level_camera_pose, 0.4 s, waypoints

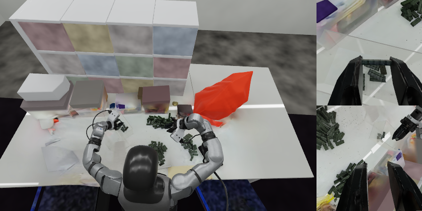R 55 816 397, -70 70 10, -65 -69 33, 23. L -229 977 526, 50 64 58, 77 -2 -63, 32. Camera 1073, 1 83 56, 100 -1 0
R514704349430570510435431533023 L443744382550564558577498437032

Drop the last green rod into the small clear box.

R514704349430570510436431533024 L441745382547565559579499438000
